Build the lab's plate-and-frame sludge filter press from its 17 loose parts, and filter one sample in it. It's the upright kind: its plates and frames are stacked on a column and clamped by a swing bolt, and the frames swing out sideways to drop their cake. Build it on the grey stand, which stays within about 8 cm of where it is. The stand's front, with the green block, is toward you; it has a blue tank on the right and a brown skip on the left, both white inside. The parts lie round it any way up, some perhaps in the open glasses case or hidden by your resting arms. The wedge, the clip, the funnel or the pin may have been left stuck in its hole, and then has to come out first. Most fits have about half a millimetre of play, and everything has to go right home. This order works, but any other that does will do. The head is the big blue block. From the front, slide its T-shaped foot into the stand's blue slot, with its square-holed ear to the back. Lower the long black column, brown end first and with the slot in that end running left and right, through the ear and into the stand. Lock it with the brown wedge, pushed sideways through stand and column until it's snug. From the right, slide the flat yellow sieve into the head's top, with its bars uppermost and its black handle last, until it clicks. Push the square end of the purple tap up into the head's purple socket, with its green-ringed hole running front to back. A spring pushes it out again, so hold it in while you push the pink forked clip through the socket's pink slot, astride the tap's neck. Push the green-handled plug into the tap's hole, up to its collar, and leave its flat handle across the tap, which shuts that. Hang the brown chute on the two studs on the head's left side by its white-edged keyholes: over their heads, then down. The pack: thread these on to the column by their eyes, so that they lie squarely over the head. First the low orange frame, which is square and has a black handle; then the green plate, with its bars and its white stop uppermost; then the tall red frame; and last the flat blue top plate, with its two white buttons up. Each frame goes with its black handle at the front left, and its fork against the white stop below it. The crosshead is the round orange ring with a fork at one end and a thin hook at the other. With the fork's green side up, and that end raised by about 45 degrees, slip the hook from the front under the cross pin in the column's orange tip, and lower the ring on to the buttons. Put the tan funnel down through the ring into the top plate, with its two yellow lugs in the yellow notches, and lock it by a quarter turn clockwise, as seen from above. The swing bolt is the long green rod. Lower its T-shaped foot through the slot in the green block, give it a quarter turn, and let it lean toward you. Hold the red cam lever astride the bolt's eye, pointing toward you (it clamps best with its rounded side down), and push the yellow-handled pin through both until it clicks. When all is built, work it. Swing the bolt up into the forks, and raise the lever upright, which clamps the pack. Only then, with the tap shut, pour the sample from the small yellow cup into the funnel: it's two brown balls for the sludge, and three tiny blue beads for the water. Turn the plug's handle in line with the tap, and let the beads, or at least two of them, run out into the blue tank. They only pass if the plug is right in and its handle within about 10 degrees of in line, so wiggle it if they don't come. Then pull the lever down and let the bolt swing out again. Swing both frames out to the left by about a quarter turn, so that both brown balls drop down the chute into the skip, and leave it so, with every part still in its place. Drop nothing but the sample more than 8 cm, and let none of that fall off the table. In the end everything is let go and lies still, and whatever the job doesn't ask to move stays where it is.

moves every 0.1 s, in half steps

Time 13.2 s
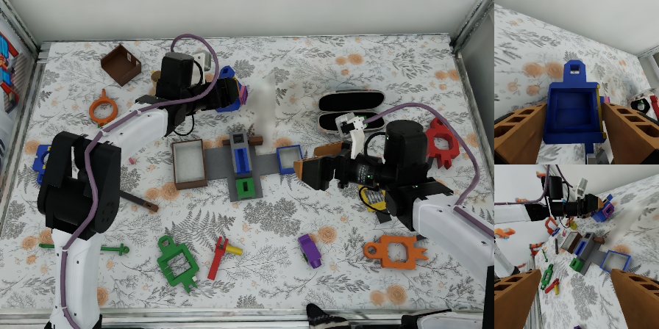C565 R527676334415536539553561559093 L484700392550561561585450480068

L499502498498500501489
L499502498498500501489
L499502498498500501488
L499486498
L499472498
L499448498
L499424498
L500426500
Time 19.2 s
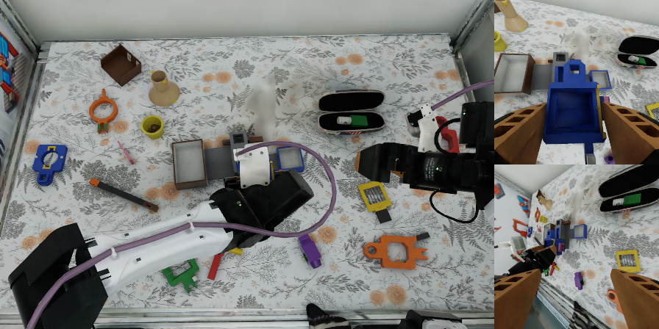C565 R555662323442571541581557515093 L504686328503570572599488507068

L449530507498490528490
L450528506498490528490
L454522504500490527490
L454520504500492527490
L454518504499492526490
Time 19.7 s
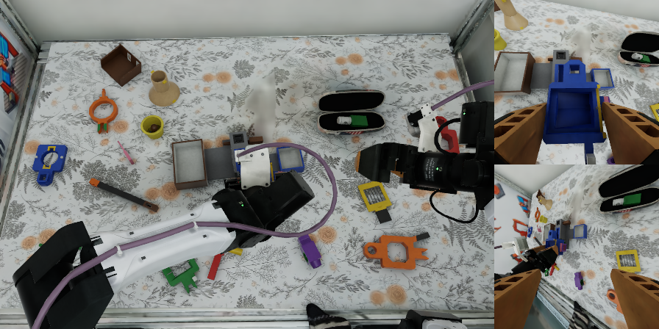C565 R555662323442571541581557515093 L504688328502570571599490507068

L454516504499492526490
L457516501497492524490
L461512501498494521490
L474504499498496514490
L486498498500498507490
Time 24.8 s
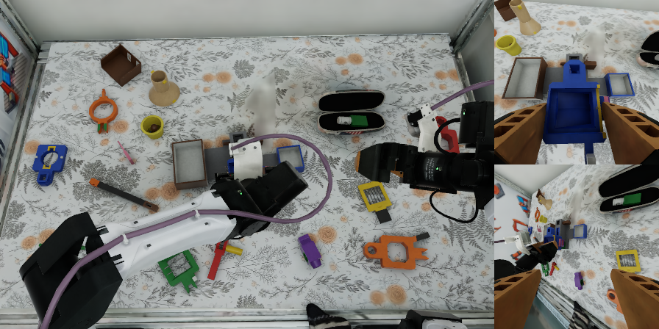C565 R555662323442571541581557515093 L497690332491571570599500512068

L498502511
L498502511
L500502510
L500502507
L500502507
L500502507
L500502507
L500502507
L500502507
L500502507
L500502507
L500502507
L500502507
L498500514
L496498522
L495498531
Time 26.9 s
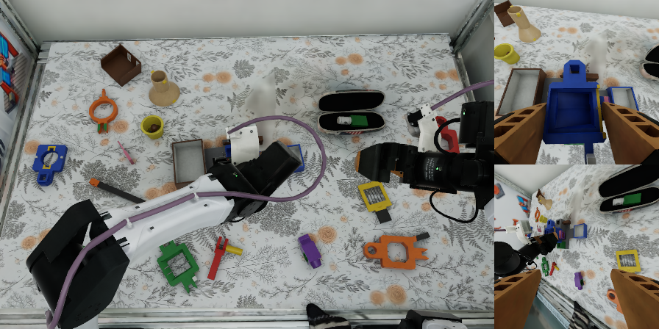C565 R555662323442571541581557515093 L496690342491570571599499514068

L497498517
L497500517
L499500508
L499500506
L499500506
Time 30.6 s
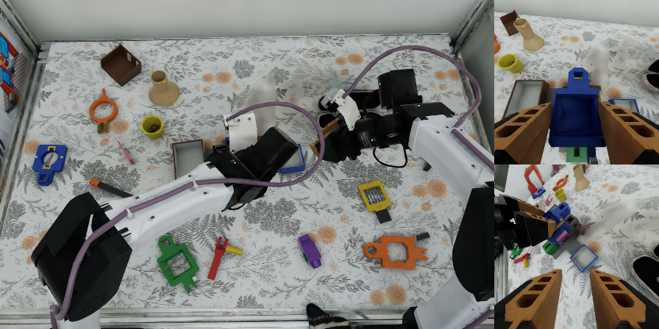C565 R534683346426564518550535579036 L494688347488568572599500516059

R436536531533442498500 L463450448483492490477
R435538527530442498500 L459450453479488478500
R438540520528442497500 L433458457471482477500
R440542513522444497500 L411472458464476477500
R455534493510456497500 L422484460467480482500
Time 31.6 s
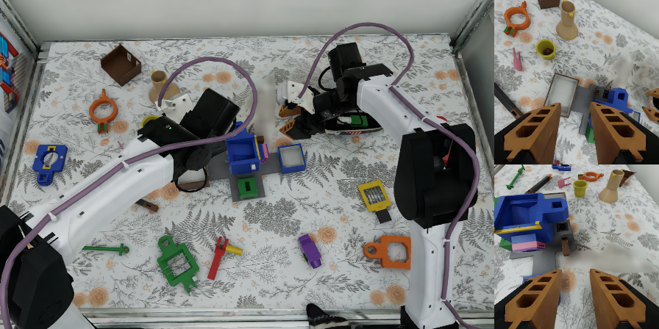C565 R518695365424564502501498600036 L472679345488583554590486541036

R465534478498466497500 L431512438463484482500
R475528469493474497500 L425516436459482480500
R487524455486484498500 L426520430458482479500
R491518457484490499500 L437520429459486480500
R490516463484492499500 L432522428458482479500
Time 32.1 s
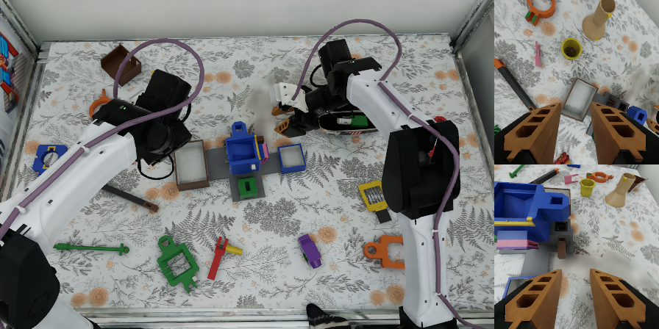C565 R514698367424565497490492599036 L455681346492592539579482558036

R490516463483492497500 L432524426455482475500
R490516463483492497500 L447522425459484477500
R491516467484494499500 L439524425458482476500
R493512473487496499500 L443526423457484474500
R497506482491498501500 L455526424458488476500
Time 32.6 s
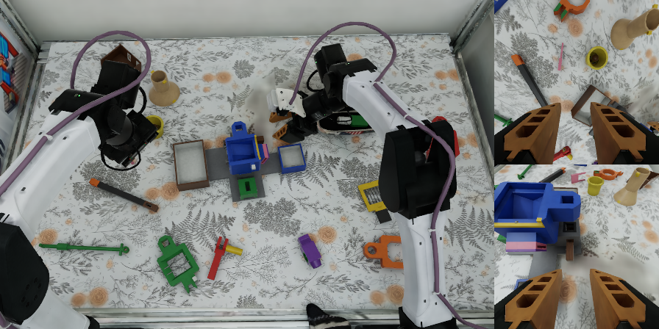C565 R513699363425566491486497599036 L440684345498596526566481572036

R501502492 L449532426457486474500
R502504496 L452538426453486472500
R502504499 L464540430454488474500
L461544432453486472500
L467536437456488470500
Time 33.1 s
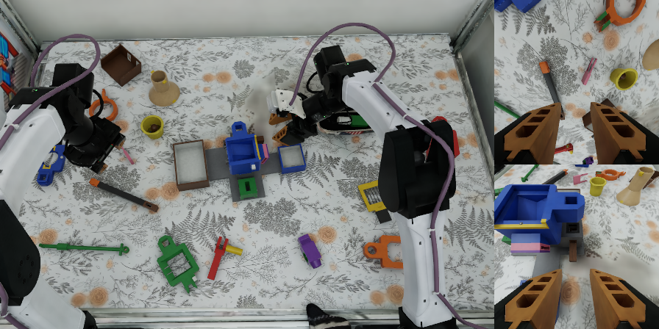C565 R513700362425565490486499599036 L424690342505599512553487584036

L473530441461488469500
L478530442463490472500
L494528440464494474500
L505522442467496474500
L512516445471496477500
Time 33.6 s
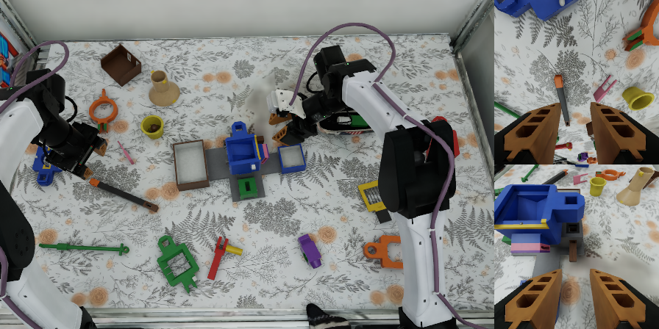C565 R513699362425565490486499599036 L415696341512599504545491589036

L515512445472498478500
L519508447475498479500
L522508448475498479500
L520508446473498480500
L522508448473498480500
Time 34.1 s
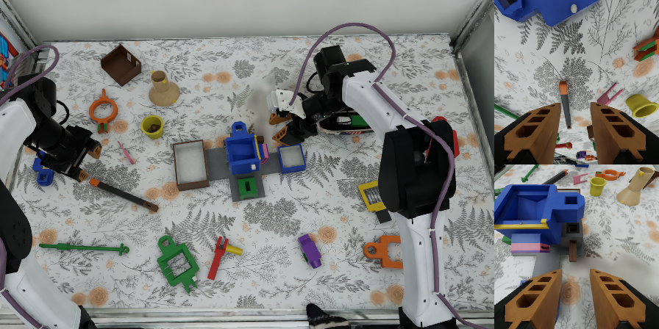C565 R513699362425565490486499599036 L411699340516599501541493591036

L522506448473498480500
L526502447476498480500
L532496448476500480500
L534494448477502482500
L537494449477502482500
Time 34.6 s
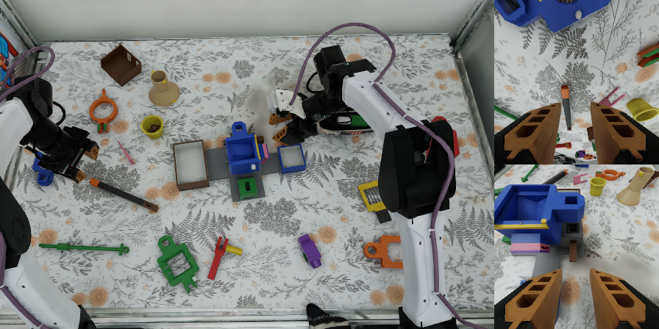C565 R513699362425565490486499599036 L409700340517599500540494591036

L536496447477502482500
L536496447477500482500
L533496450480500485500
L526498454482500488500
L519498462484500492500
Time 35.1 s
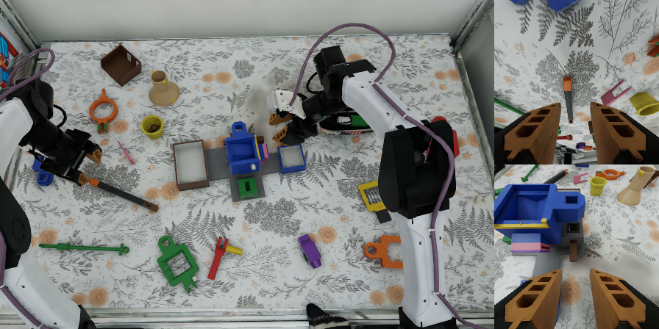C565 R513700362425565490486500599036 L412700337523597495540495592036

L511500467487500495500
L507500475490500497500
L503502483493500500500
L500500493
hold
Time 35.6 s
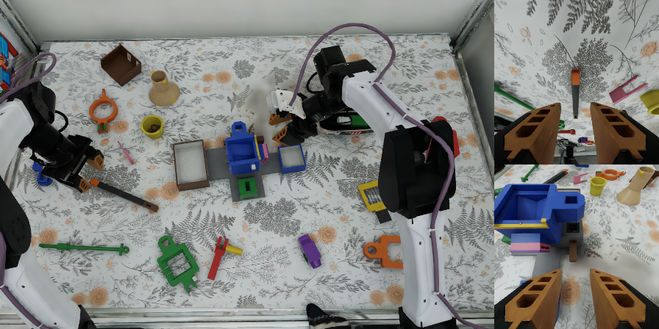C565 R513700362425565490486499599036 L414700333525596489540500592036

hold
L497500502
L497500502
L497500502
L497500502
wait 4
R489510495497498500500
R479518488
R481518491
R475522489496498501500
R473516493
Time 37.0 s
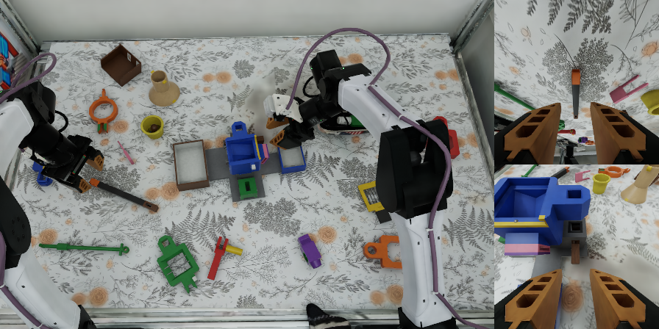C565 R511702361425565488485500599036 L414700333525596489540500592036

R477514495
R478516493
R478514496
R477514495
R480512497
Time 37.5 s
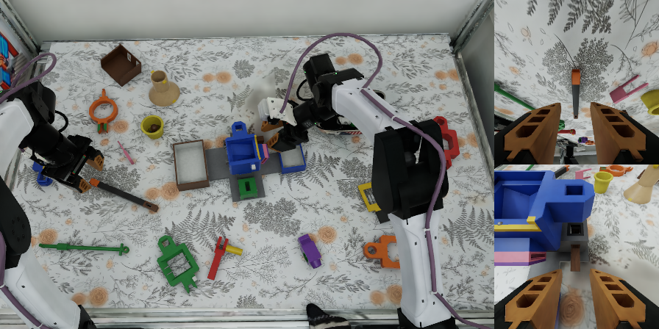C565 R508705360425565488485500599036 L414700333525596489540500592036

R480512497
R480512497
R482512496
R485510496
R488508497
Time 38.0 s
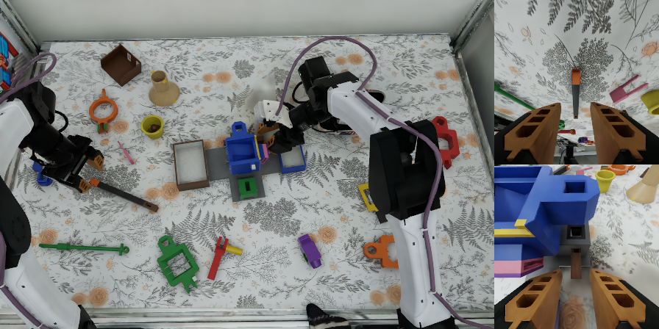C565 R506706360425565488485501599036 L414700333525596489540500592036

R490506497
R493504497
R493504497
R492504496
R493504497
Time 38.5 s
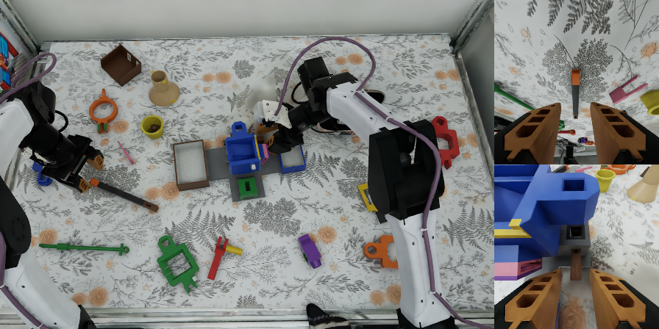C565 R506706360425565488485501599036 L414700334525596490540500592036

R496502498
hold
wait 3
R498500501499500498500
R496498501498500497500
R496498501
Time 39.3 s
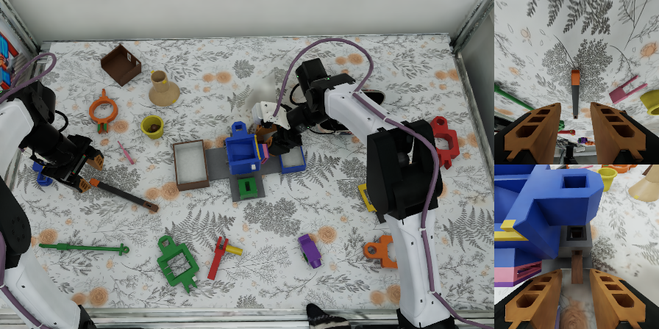C565 R505707359425564487485502599036 L414700334525596490540500592036

R495496503
R497496502
R498494504
R501494504500500497470
R501494504500500497470
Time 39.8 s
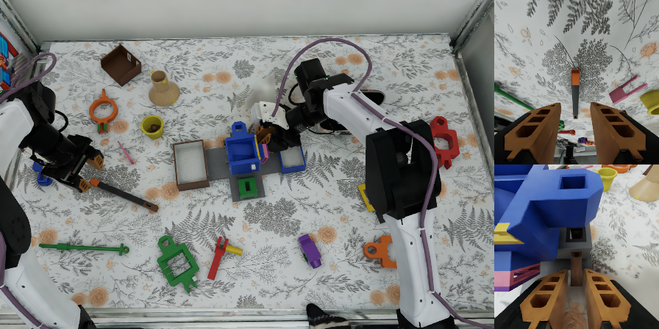C565 R504707360425564487485502599016 L414700334525596490540500592036

R501494502500500497486
R500494500500500497494
R501494502500500497494
R501496502500500497494
hold
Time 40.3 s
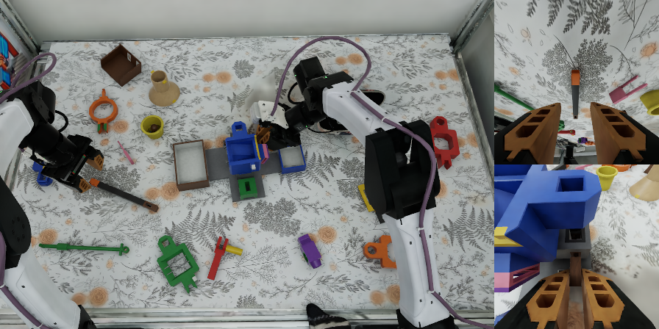C565 R504707360426566487485503599012 L414700334525596490540500592036

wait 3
R504498502
R508500501
R511500502
R516502501
R524500503502500499490
R531500502
R542500504502498496490
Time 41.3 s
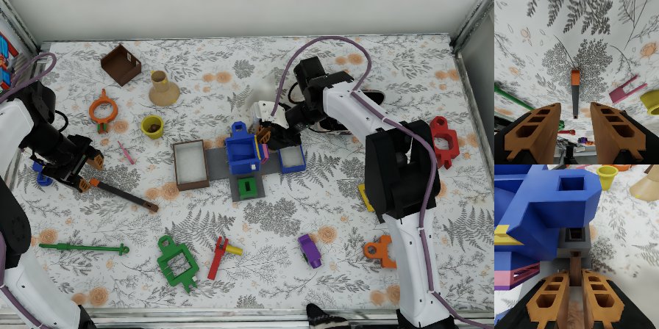C565 R505707360426566487484502599012 L414700334525596490540500592036

R550500504504498495490
R551498506504498495490
R551500506504500495490
R555500505504500495490
R552500504
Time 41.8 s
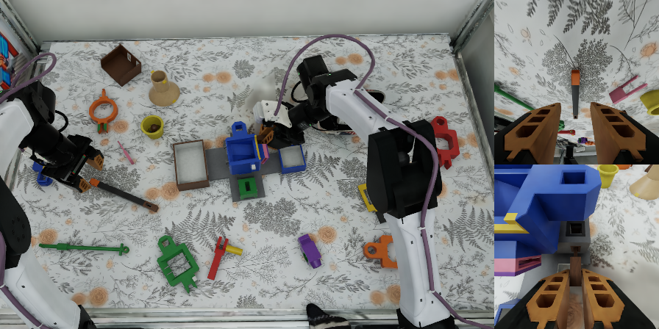C565 R507707360427567487483501599013 L414700334525596490540500592036

R558500505
R565500505504500495490
R569500507503500493490
R571500506503502493490
R566500507503502493490
R561500506503502493490
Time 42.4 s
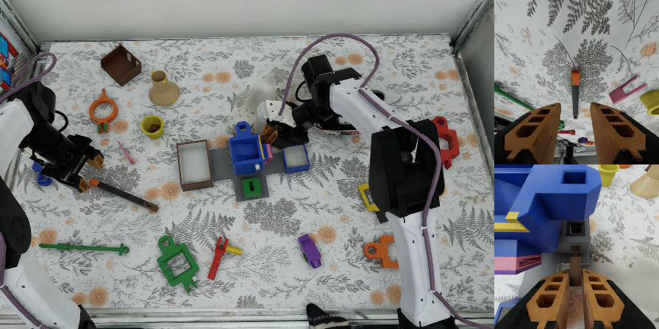C565 R509707360427567487482500598013 L414700334525596490540500592036

R556500506503502493490
R555500508503502493490
R555500508503502493490
R555500508503502493490
R551500506503502493490
R542500507504502495490
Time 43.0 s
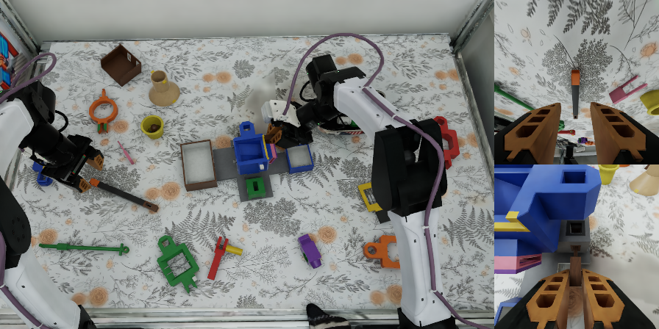C565 R511707360427567486482501598013 L414700334525596490540500592036

R536500506504502495490
R536500506504502495490
R536500506504502495490
R536500506504502495490
R536500506504502495490
R536500506504502495490
R536500506504502495490
R536500506504502495490
R536500506504502495490
R536500506504502495490
R533500506504502495490
R533500506504502495490
R531500505503502493490
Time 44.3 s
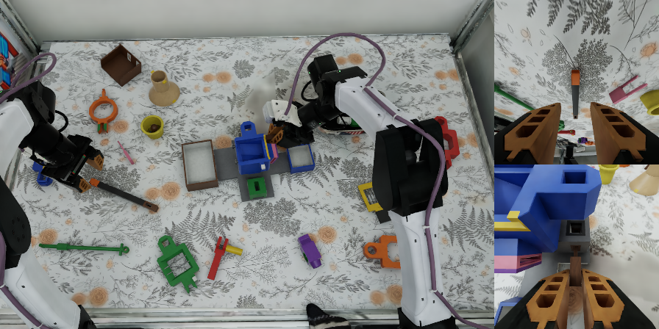C565 R512707361427567486482500598012 L414700334525596490540500592036

R531500505503504493490
R531500505503504493490
R531500505503504493490
R531500505503504493490
R531500505503504493490
R531500505503504493490
R531500505503504493490
R531500505503502493490
R531500505503504493490
R525500504503504493490
R520502503503504493490
R516502501503504493490
R511502502503504493490
R506502501503504493490
R502504499503504493490
R503504500503504493490
R503504500503504493490
R503504500503502493490
R503502500503502493490
R503502500503502493490
R503502500503504493490
R503504500503502493490
R503502500503502493490
hold
R497504500
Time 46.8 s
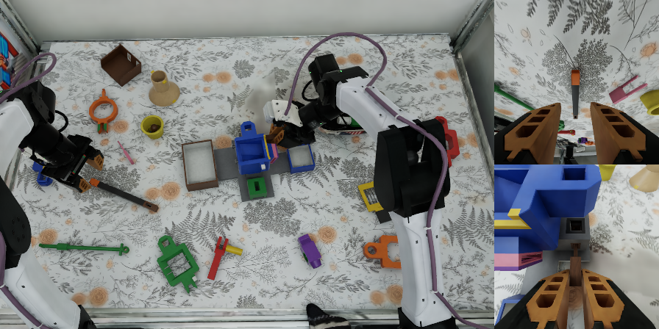C565 R513707361429569488483501599013 L414700334525596490540500592036

R496502501
R496502501
R494502499
R496502501502500496490
R497504500504502492490
R503504500504502492490
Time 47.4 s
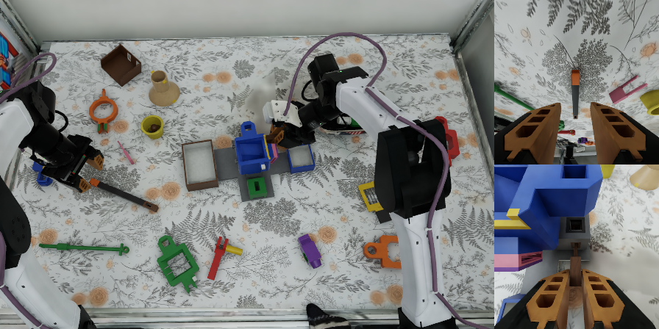C565 R513707361430571488484500599013 L414700334525596490540500592036

R510504503504502495490
R512504503
R514504502
R514502502
R517502503
R517502503
R517502503
R517502503
R517502503
R517502503
R516502501
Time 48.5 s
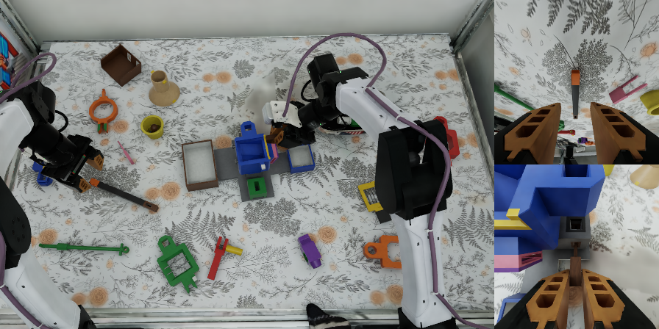C565 R513707361432572490484499599013 L414700334525596490540500592036

R514502502
R513504501
R510506500
R510506500
R507506500
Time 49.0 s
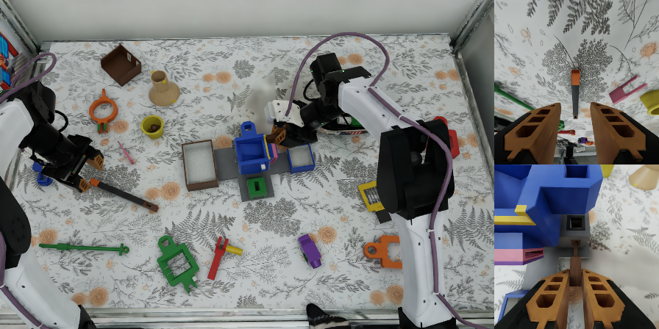C565 R514706361431571490484498599013 L414700334525596490540500592036

R507506500
R506506501
R506506501
R506506501
R506506501
R504506499
R504506499
R506506501
R504506499
R510510500494500499490
R513514501492500499490
R518512502492500499490
R520514503492500499490
R520514503493500500490
R508516501492500503490
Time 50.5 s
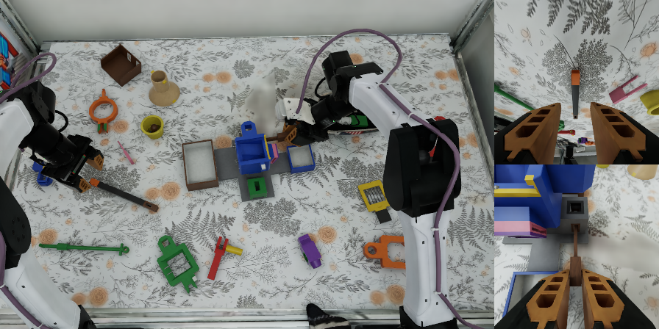C565 R521706362433574490485499599013 L414700334525596490540500592036

R490516500493498505490
R480516500493498505490
R476514497493498505490
R473514497492498506490
R473514497492498506490
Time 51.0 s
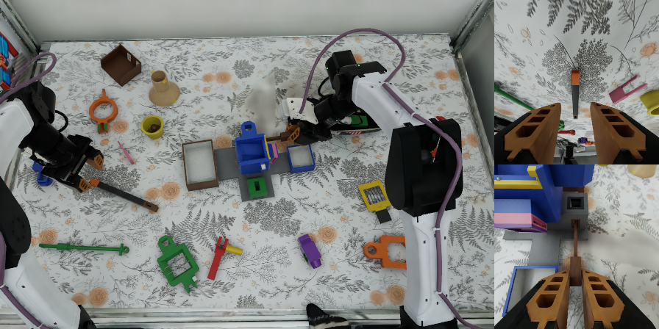C565 R523706362433574490485499599012 L414700334525596490540500592036

R473514497492498506490
R475514496495498506490
R476514497497498507490
R477514499497498507490
R477514499497498507490
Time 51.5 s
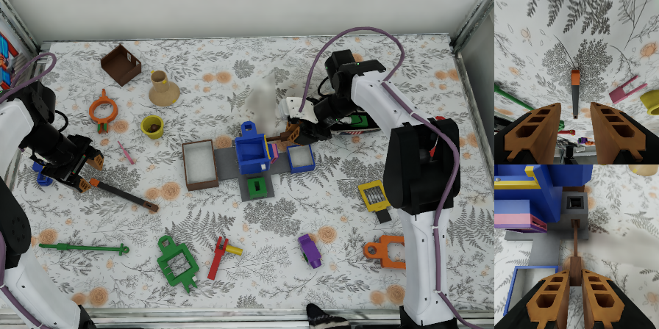C565 R523706362434574489485501599013 L414700334525596490540500592036

R480512500497500507490
R482512498497500507490
R482512498497500507490
R482512498497500507490
R482512498497500507490
R482512498497500507490
R482512498497500507490
R482512498497500507490
R482512498497500507490
R482512498497500507490
R484512499497500507490
R486512498499500508490
R487512499498500511490
R488512497498500511490
R488512497498498514490
R488512497498498514490
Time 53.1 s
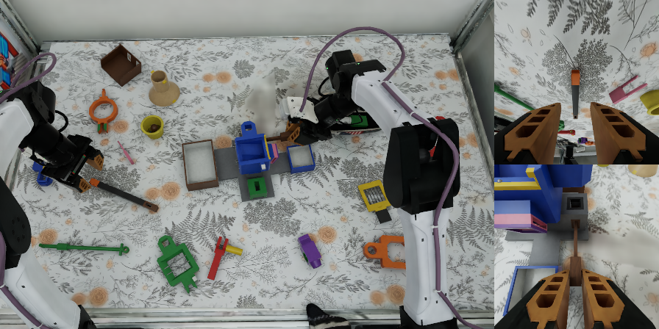C565 R523706362432573488484501599013 L414700334525596490540500592036

R488512497499498513490
R488512497500498510490
R488512497499498508490
R488512497499500508490
R488512497499500508490
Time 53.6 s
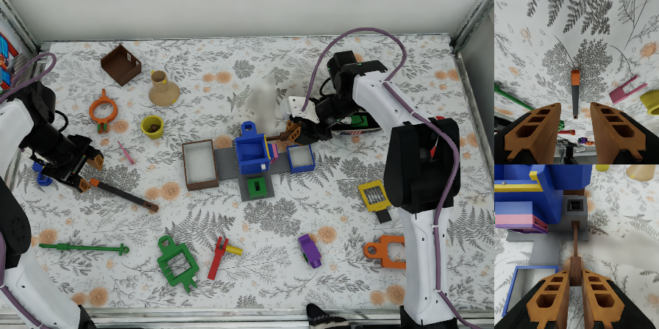C565 R523706362431571488484501599013 L414700334525596490540500592036

R489514495499498506490
R489514495
R489514495
R489514495
R489514495
R489514495
R489514495
R489514495
R493508497 L506516498
R497504500500500500490 L510532497
L514544495
R497504500 L515546497
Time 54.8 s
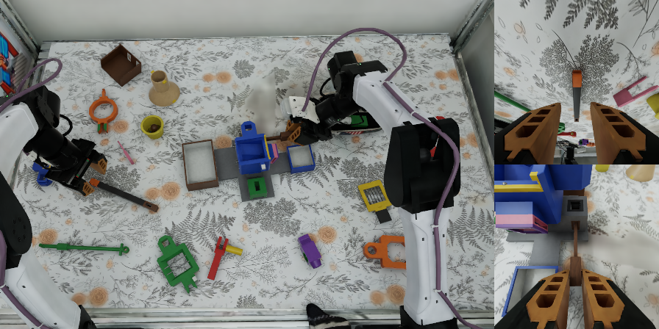C565 R523706362430571488484501599013 L415702333525596489540500592036

R497504500 L510538503
R498504501 L506534505
R498504501 L505534504
R498504501 L507534500
R498504501 L507532500
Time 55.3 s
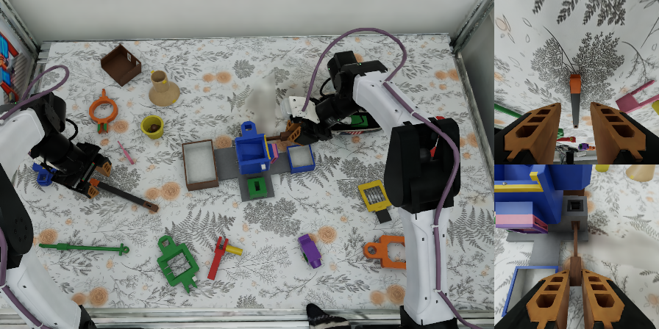C565 R523706362430571488484501599013 L416707333524597491540499591036

R498504501 L509532499
R497504500 L508536497
R498504501 L508538497
R498504501 L507532495
R498504501 L505528497
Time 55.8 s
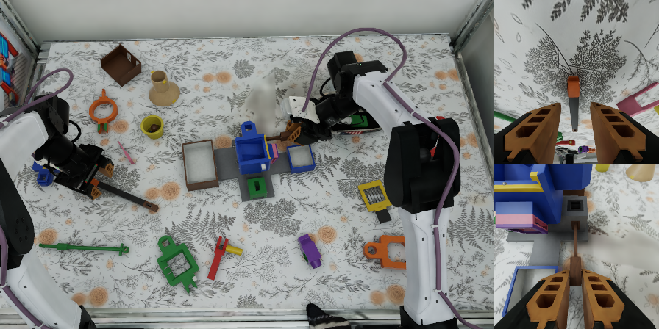C565 R523706362430571488484501599013 L416708333524597492540498591036

R498504501 L504528495
R498504501 L504526495
R497504502 L505526494
R496504501 L505524494494500499500
R498504501 L504518495
